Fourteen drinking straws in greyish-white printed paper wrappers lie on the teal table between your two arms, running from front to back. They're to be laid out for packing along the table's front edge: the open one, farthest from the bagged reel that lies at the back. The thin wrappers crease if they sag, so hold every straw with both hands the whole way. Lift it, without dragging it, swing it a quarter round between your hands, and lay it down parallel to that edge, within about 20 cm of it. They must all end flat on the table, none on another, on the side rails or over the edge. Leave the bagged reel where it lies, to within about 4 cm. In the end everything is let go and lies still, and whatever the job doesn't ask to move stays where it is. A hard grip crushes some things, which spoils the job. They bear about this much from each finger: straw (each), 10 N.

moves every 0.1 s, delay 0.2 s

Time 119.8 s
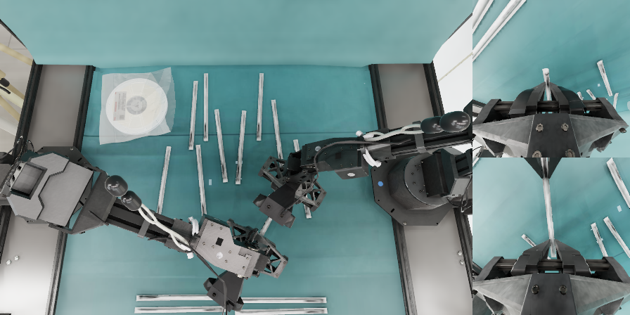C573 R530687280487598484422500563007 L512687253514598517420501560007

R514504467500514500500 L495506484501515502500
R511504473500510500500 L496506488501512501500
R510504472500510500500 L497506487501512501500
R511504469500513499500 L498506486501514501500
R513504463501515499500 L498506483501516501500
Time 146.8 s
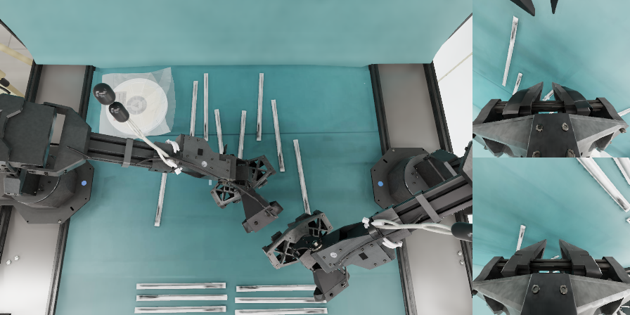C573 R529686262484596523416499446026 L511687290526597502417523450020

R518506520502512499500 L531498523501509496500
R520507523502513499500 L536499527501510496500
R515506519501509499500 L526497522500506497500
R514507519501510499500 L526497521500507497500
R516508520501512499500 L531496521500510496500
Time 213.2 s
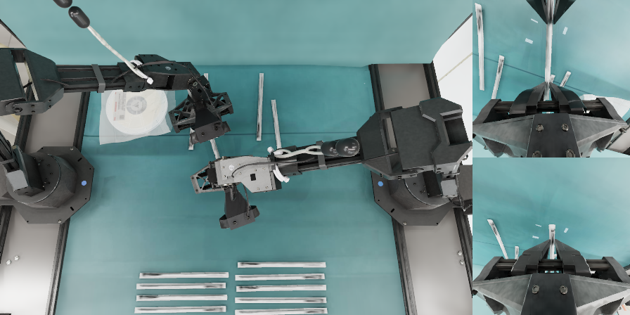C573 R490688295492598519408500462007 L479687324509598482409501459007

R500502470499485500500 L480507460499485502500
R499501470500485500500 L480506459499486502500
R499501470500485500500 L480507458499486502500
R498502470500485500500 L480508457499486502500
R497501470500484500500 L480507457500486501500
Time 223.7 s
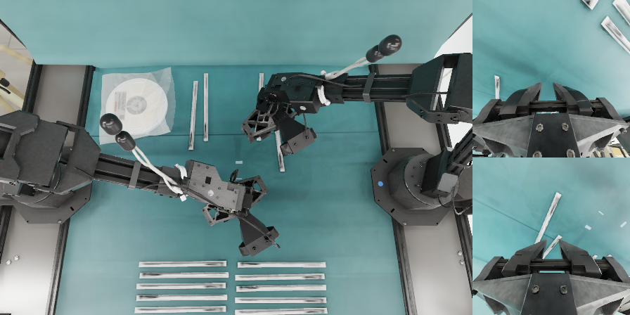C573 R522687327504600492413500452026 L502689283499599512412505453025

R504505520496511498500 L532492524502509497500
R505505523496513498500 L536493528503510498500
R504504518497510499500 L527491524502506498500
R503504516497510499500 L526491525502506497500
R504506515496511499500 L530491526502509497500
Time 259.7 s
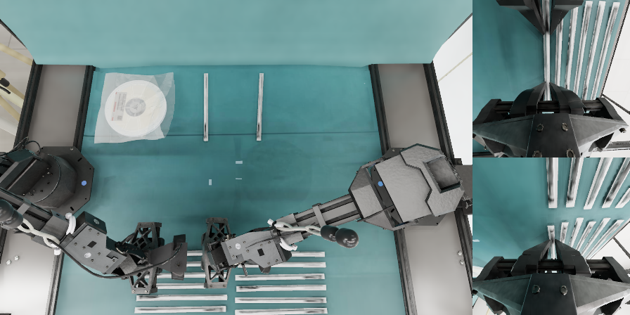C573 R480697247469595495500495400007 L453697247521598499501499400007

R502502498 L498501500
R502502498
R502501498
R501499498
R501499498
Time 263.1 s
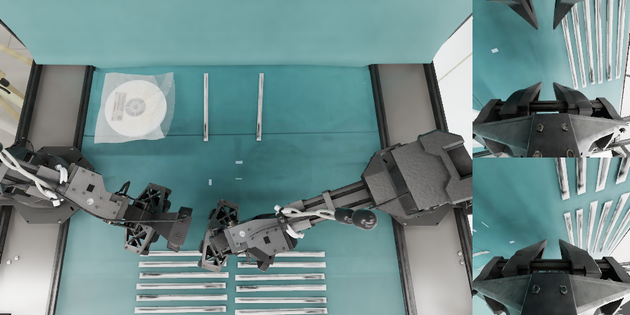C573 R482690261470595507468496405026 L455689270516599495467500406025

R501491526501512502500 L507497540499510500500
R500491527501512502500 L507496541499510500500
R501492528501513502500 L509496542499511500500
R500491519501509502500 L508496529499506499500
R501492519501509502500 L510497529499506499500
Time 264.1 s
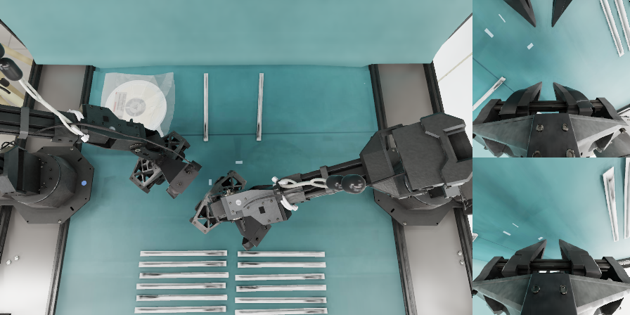C573 R483690282473594519437498422026 L458688300511599491437500422025

R497491528501512502500 L513497541500511499500
R496490522501509502500 L510497533499506499500
R496492522501510502500 L511497532499507499500
R495493523501511502500 L512497535500510500500
R496495529501513501500 L513496542500512500500
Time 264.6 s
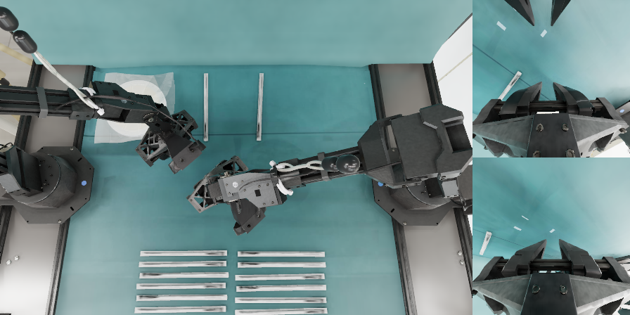C573 R483688293476594525425498434026 L462688315509599490425500434025

R496497523501509501500 L510497534500507499500
R497499524501509500500 L510497533500508499500
R495499525501511501500 L513497536501510499500
R496500530501514500500 L513498543501512500500
R496499522501510501500 L510497534501508499500
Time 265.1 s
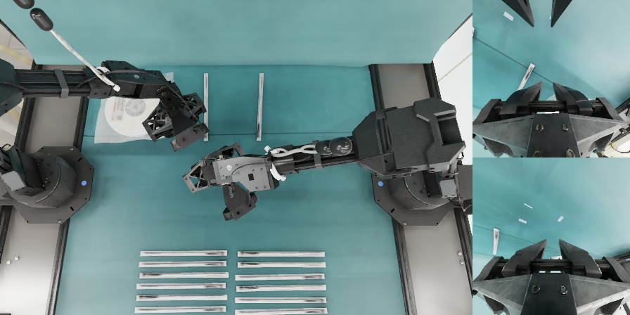C573 R482687305481594529415499448026 L465688329506599489414500449025

R496500523501510500500 L511498533500509499500
R494501525501512501500 L514499536500512499500
R494501530502514501500 L514500542501513499500
R494502534502515500500 L513500544501513499500
R494502532502514500500 L513500540501513499500
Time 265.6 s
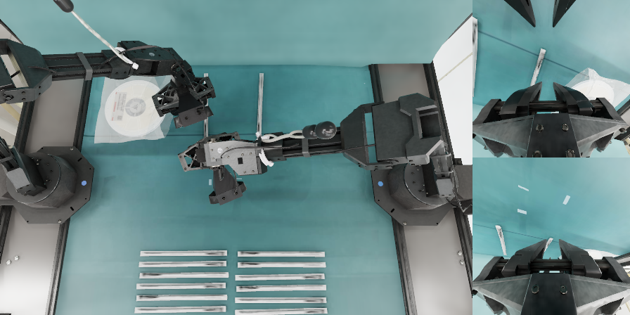C573 R480688315486593533407499464026 L469689342503599489407499464025

R494501526501513501500 L512500535501512499500
R495500518501509501500 L510498527501509499500
R495499514501508501500 L509496523501507499500
R494499513501507500500 L508495520501507498500
R494497512501507501500 L508494519501506498500
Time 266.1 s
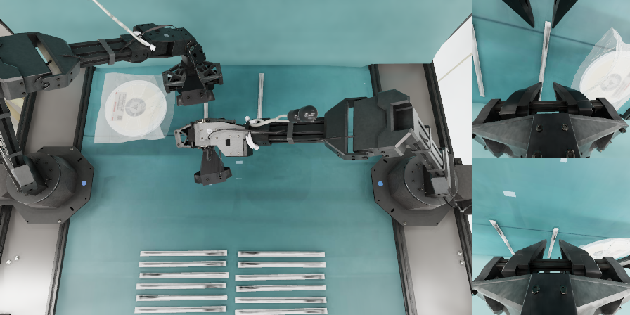C573 R479690328494593537401500484026 L473691356500599490401498484025

R496497510501506501500 L506494516501505498500
R496496508501505501500 L507493514501504498500
R496496508501504501500 L506494514500504498500
R495497507501504501500 L505494514500504498500
R495496507501504501500 L504494514501503498500
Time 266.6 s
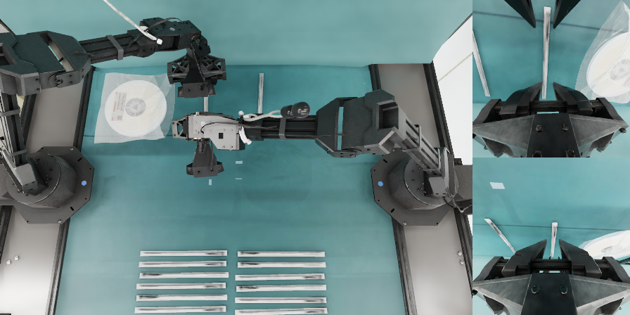C573 R478691332498593538400501493026 L475692361499600490400498493025

R496497506501503501500 L504494512501502499500
R497496503 L504493509
R497495501 L503494507
R497495500 L503493505
R497495499 L503492504
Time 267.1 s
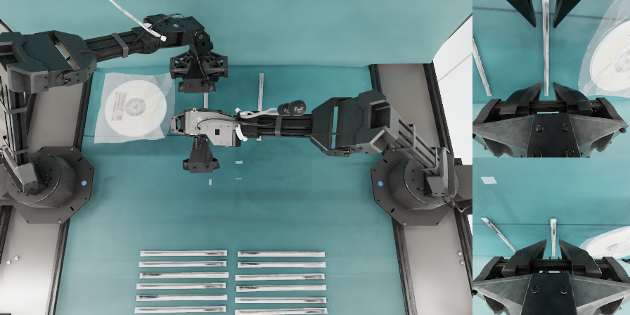C573 R478691335500593538400501497026 L476692363498600490400498496025

R497495500 L502493505
R497496500 L502493505
R498496500 L501494505
R499498499 L501495503
R499498499 L501496501
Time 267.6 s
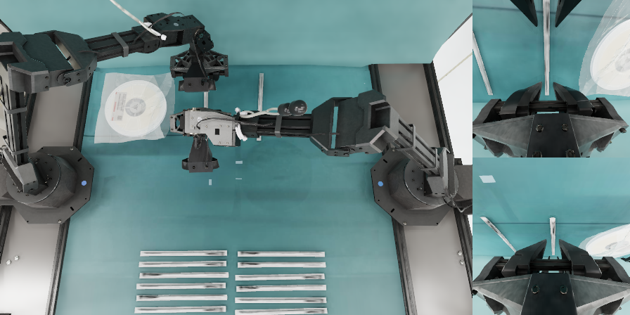C573 R477691335500592538400501497026 L476691364499600491400498497025

R499498499 L502496500
R500498499 L501497501
R499498499 L501497501
L501498500
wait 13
R500507500 L499507500
R500512500 L500511500
R501516500 L499516499
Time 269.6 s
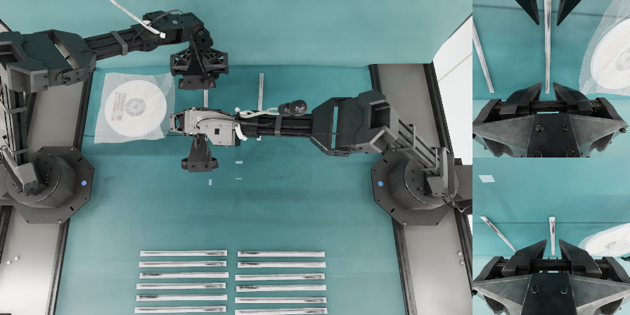C573 R477690335499592539400500498026 L477690365500600491400500496025

R503519500 L497518497
R504521499 L495520497498500502500
R505522499 L495522495497501503500
R506521499500501497500 L494524495497501503500
R506521499 L493525495497500503500
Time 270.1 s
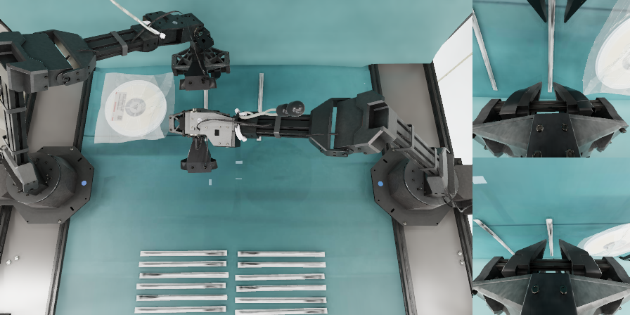C573 R476693335497592539400498497026 L479691366503600493400503497025

R505520500 L494523495497500503500
R505517499 L493521495497500504500
R506514500 L493518495498500504500
R505512500 L493516496498500504500
R506513500 L492516496498500504500
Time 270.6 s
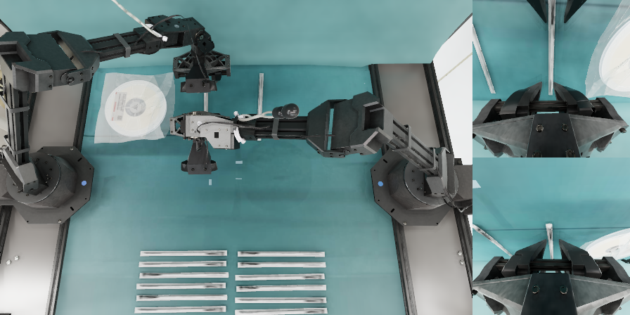C573 R476695335497592539400498498026 L479694366503600493400503497025

R506512500 L493516495497499503500
R506512500 L493516496497499503500
R504509500 L495512496498500503500
R502506499 L496508497
R501502500 L498503499
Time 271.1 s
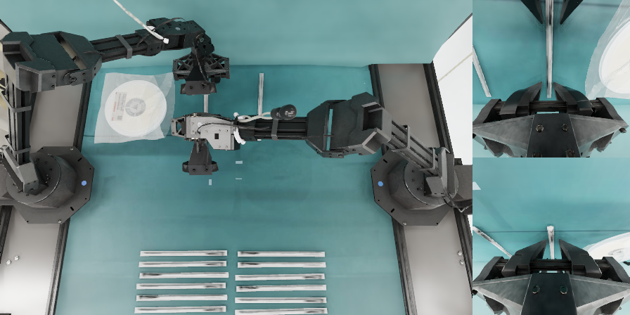C573 R477698335499592539400500498026 L477697365501600491400501497025

L499502499
hold
hold
hold
hold
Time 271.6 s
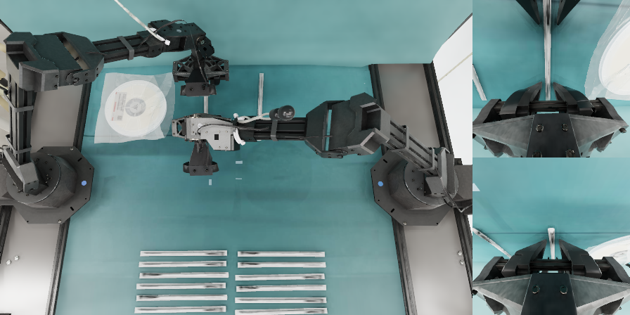C573 R477698335499592539400500498026 L477698365500600491400500497025

R500500499500499500481 L500499500500500499481
R500500500500500500481 L501499500500500499481
R500500500500500500490 L500500500500500500490
hold
hold
hold
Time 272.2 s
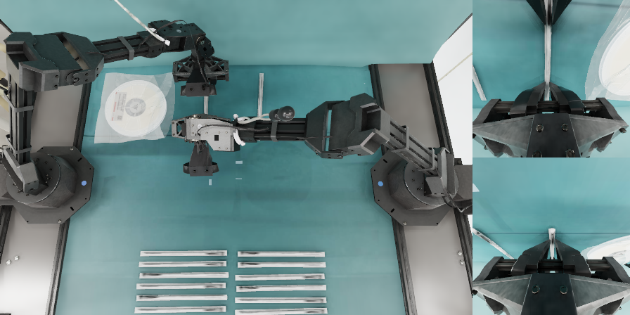C573 R477698335499592539400500497007 L477698365500600491400500497006

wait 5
R501485501 L500484500
R500470500 L500470500
R499471501 L502471502
R496475503500500503500 L504477503502500497500
R495482504500500504500 L504486504502500497500
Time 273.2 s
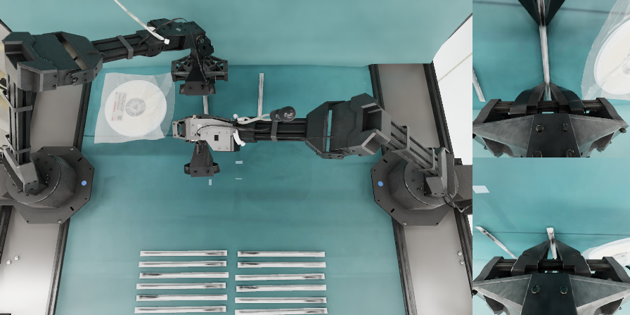C573 R478696334502592538400503498007 L476695364498599489400497497006

R495484503501500504500 L504488504502500497500
R495485503501500503500 L504488504502499497500
R495484503501500503500 L504488504502499498500
R495488502501500503500 L503491503
R495491502 L503494503
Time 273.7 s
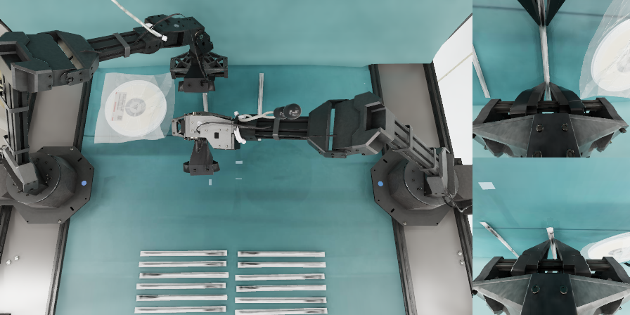C573 R478694334502592538400503498007 L476693364499599489400498497006

R497494501 L502497502
R498497501 L501498502
R498498500
hold
hold
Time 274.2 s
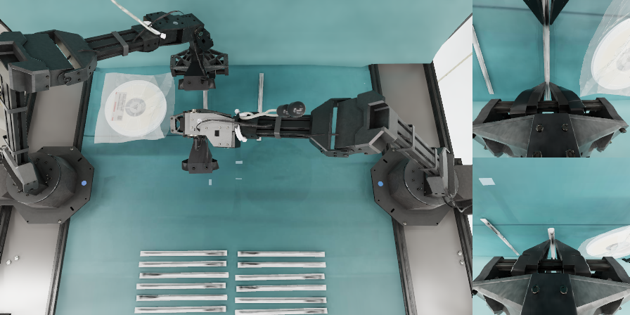C573 R477691335500592539400501498007 L477691365500600490400499497006

L500500500500500500509
hold
R502498493500496500500 L500498494500497500500
R506497489500493500500 L499497488500494500500
R513496477499486499500 L498495474500488500500
R518496465499481499500 L497496461500484500500
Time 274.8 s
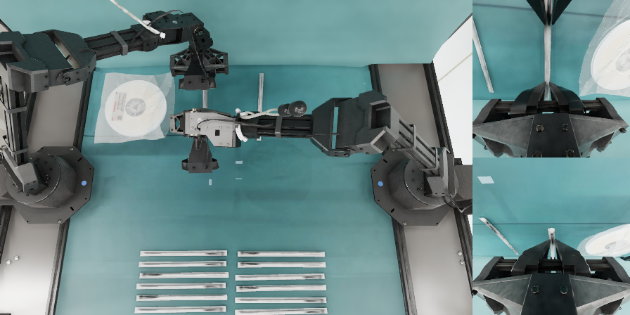C573 R477690335498592539400500497007 L477690365500600491400500494006

R515498468500485499500 L498499465499488500500
R514502467500485498500 L498502462499489500500
R516506466500483498500 L496505459499486501500
R515506469500484498500 L495505462499487501500
R514507466500484498500 L495506459498488501500
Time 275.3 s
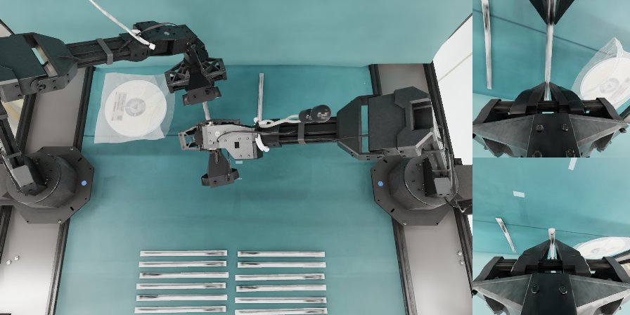C573 R483687323488592537404499473007 L475687352504600492405501468006

R513507465500484498500 L494506457498487501500
R514508466500484497500 L494506456499487501500
R512508464500484497500 L493507453499488501500
R511508465500484497500 L492508453499488501500
R511508464500483498500 L491508452498487501500
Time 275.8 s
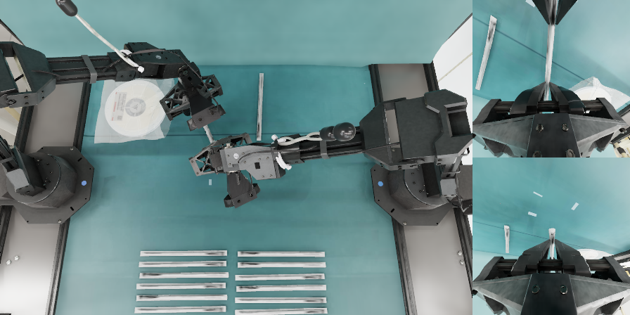C573 R487686309480592534412498452007 L474687336506600493415502448006

R510508465500483498500 L491507451498487501500
R509508466500484498500 L491507450499488501500
R508508466500484498500 L490508450499488502500
R506508478500489498500 L492507464499493502500
R506509479501489498500 L492507464499493501500
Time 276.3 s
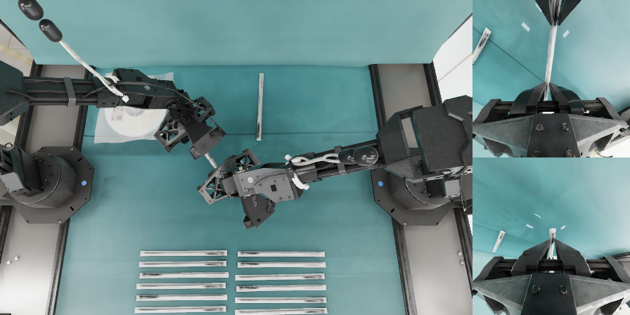C573 R489686294472592528426498433007 L471686318508599494430501429006

R505509478501488497500 L490508461499490501500
R505509473501486497500 L489508453499489501500
R505509481501490498500 L491508462500494502500
R504509481501489498500 L491508464500494501500
R502508481501488498500 L488508460499491501500
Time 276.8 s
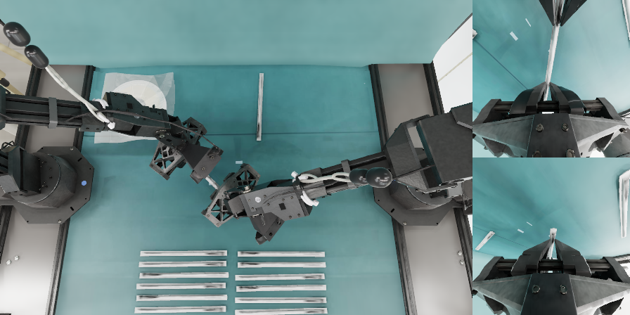C573 R489686284469592524438499422007 L468686305509599494441501419007

R501508477500486498500 L488508454499489501500
R500508475500485498500 L487508451500489502500
R498508477501486498500 L486507452500490501500
R496507480501487499500 L486507457500491501500
R494508480501487499500 L486508457500491501500
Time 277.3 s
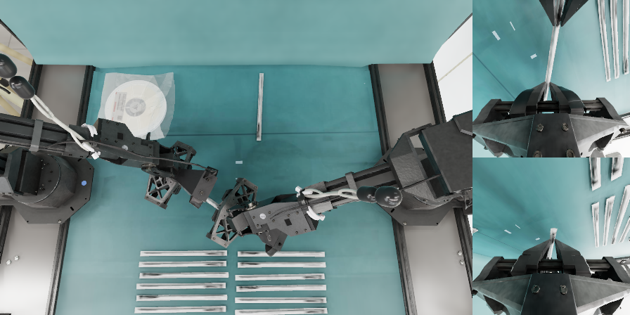C573 R489686273465592517455499411007 L464686290510599496459500409007

R492510481501486499500 L485509457500489501500
R492512483500488499500 L486509462500491501500
R491517483500488499500 L486512462501491501500
R490520484501487498500 L486515463501489501500
R490521486501488498500 L488516466501491500500
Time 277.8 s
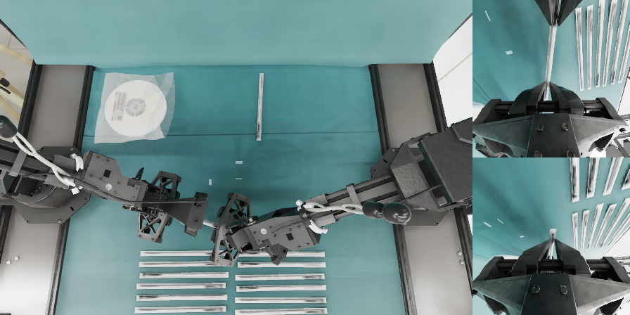C573 R487686262462592509474499403007 L459687272510599497478499402007

R490519487500488499500 L488518469501492501500
R491518489501489499500 L488519475501491502500
R491517490501490499500 L488518478502492502500
R493517492500492498500 L489517481502494502500
R496515495500494498500 L493515487502497502500
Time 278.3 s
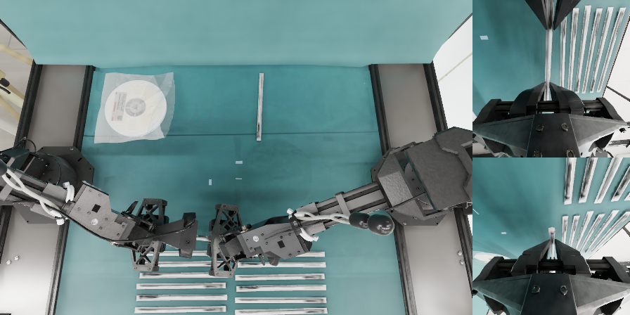C573 R483689255460592502495500400007 L454689257512599498498498400007

R499519498500497498500 L496518494502500502500
R500522501 L497520499502501502500
R502524502 L498521500502502502500
R502524503 L497521501502502502500
R503524503 L497521502502502502500
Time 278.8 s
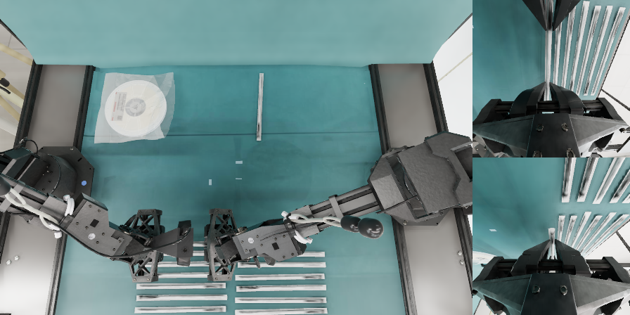C573 R481691253460591499500499400007 L453691253512599498502497400007

R503524504 L496521503502502502500
R505525504501501497500 L495521504503502503500
R505522505501501496500 L493520505503501504500
R506521505502501496500 L493517505503501503500
R506519505502500496500 L492515504503501503500
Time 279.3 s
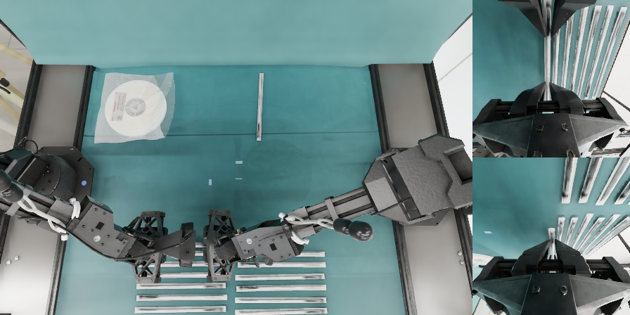C573 R480693252458591499500499400007 L454694253513599497501497400006

R506518504501500496500 L492514505503501504500
R506517504501500496500 L492515504503502504500
R506517504501501496500 L492514504502501504500
R506514503501500497500 L492511503502501503500
R505510502 L493508502502501503500
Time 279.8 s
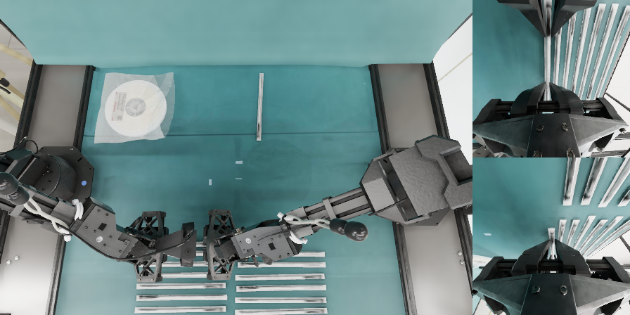C573 R480696253459591499500499400007 L455696253513599498502498400006

R504507500 L494505501
R504504500 L495503501
R504503500 L497501500
R503502499 L498501499
L498501499
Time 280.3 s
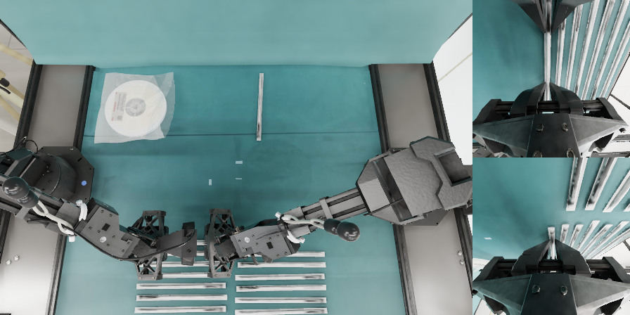C573 R481698254461592500500499400007 L453698254511599500502499400006

hold
hold
hold
hold
hold
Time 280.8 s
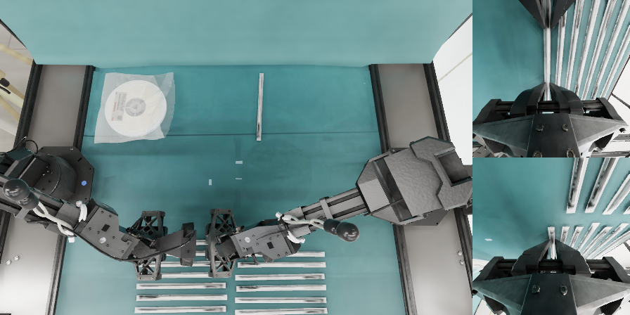C573 R481698254461592500500500400007 L453698254510600500501500400006

L502499500
hold
R499499500500500500515 L502499501500500499515
R499499500500500500515 L501500501499500499515
R499500501500500500509 L502499500499500499509
hold
L502498500
hold
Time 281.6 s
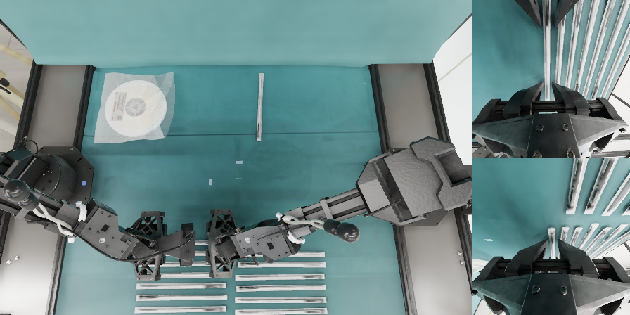C573 R482698254462592500500500400021 L452698254510600500501500400020

R499488500 L502487500
R498477501 L501477500
R501474504500502501506 L502473501499502499506
R502471506499505502506 L504477501499504499506
R510475517499509501500 L506481505499507500500
R519479527499512498500 L506483510499510501500
R522483533500514497500 L506484512499511502500
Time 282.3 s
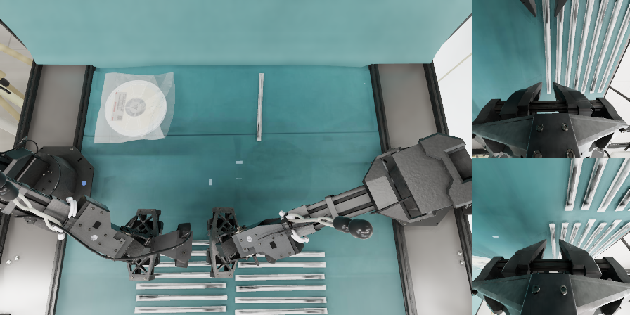C573 R483694255464593501497500400026 L450693255507600501496501400025

R522487538499514498500 L508486512499510502500
R522489538499514498500 L509489512499510501500
R522491540499514498500 L510491512499511501500
R514492527499510499500 L509491508499507500500
R514494528499510498500 L510492508499506500500
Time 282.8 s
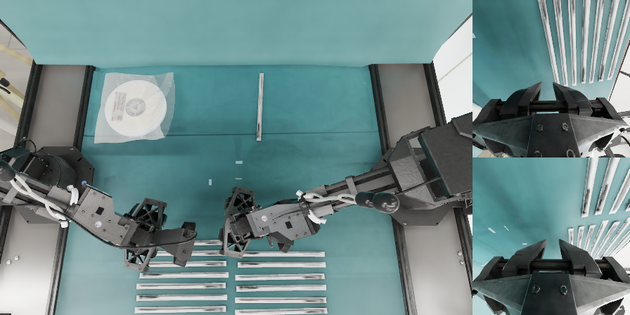C573 R494690269470595507477500403026 L450690261500600501475501403025

R516494532499511498500 L512492509499508500500
R520494539499513498500 L513493511500510501500
R514495530499510499500 L512494509500506500500
R512494529499510499500 L512496509500506501500
R514495533499511498500 L514497510501508501500
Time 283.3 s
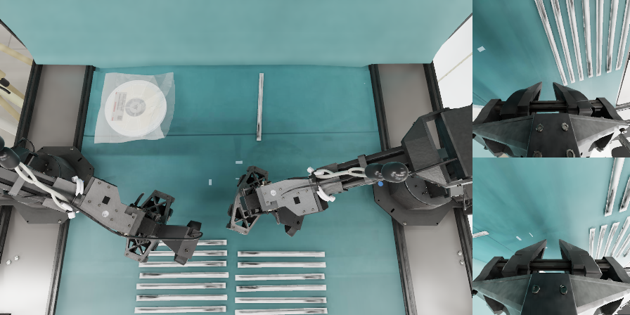C573 R501689282475596510463500407026 L452689265497600501462500407025

R517495540498513497500 L516497514501510502500
R513496530499510498500 L513497510501506501500
R512496531499509499500 L515496511501506501500
R513496532498510498500 L517496512501509501500
R514495541498513498500 L520497515501510502500
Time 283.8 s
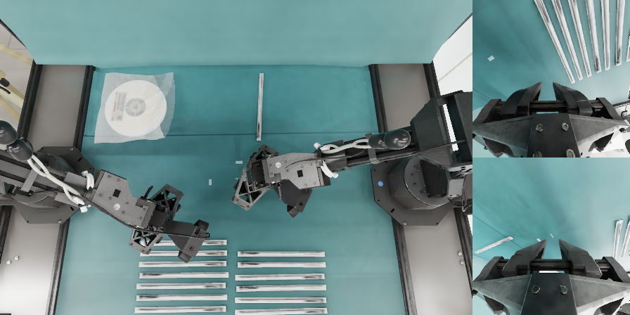C573 R506689294480597511451500413026 L455688269494600503450500413025

R511496532499510498500 L516497511501506501500
R511497531499509498500 L518497512501506501500
R511497533498510498500 L521496514502509501500
R512496541498513498500 L524496518502511501500
R508496531499509499500 L519496513501506500500
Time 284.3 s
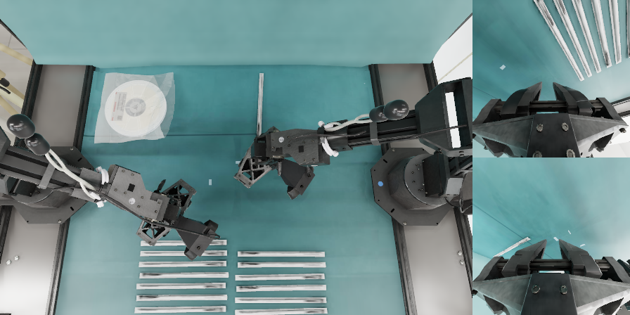C573 R511689308486598511439500421026 L461688274491599507438499422025

R506495530498509499500 L520496515501506500500
R504495533498511499500 L525496518502509501500
R506496542497514498500 L529495523503511501500
R505498532498510498500 L522495517502507500500
R505499531498510498500 L524496519502508500500
